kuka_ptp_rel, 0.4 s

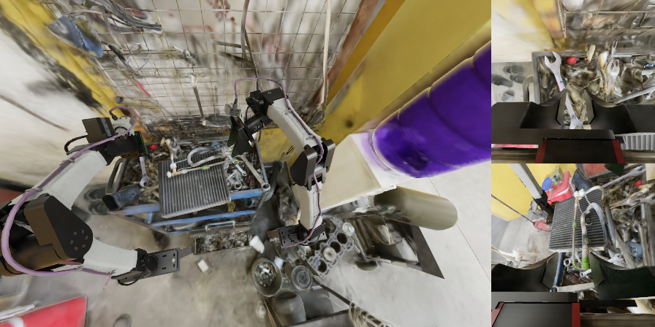R joints 17 130 128 -92 -70 -66, 349 -47 218, -30 89 -34, 88 13 -45, 66. L joints 6 104 74 -21 9 6, 454 336 102, 64 -9 -77, -7 -100 5, 40. Camera 50 -6 731, 40 -15 -90, -17 -98 8

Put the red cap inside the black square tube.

R: PTP_REL {A1 0.07, A2 0.01, A3 0.03, A4 0.17, A5 -0.01, A6 0.20}
R: GRIP(66.8)
L: PTP_REL {A1 -0.49, A2 2.90, A3 0.85, A4 2.07, A5 -0.12, A6 -0.59}
L: GRIP(40.5)
